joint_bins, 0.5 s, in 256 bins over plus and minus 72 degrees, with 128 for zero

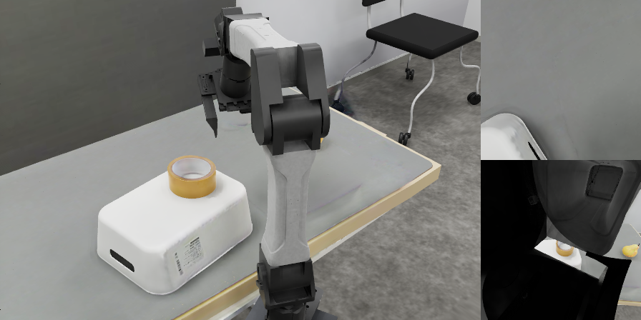R joints -50 94 87 -55 0 0, 280 234 181, 37 30 -88, 65 -76 1, 74. Camera -570 -198 743, 75 37 -55, 44 -90 0

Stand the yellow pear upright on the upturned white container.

101 147 132 162 118 118 255
